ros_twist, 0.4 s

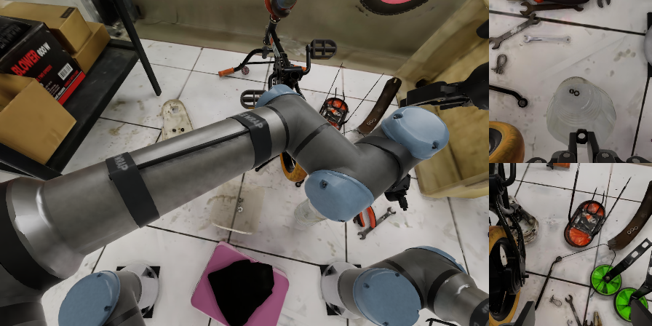R 373 -386 423, 48 2 -87, 1 -100 -2, 88. L 229 -234 218, 0 0 -100, -100 7 0, 14. Camera 67 7 743, 45 -3 -89, -1 -100 3

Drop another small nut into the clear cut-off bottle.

right_twist: {linear: {x: 0.000, y: 0.000, z: 0.000}, angular: {x: 0.00, y: 0.00, z: 0.00}}
right_gripper: {position: 0.088}
left_twist: {linear: {x: 0.000, y: 0.000, z: 0.000}, angular: {x: 0.00, y: 0.00, z: 0.00}}
left_gripper: {position: 0.003}
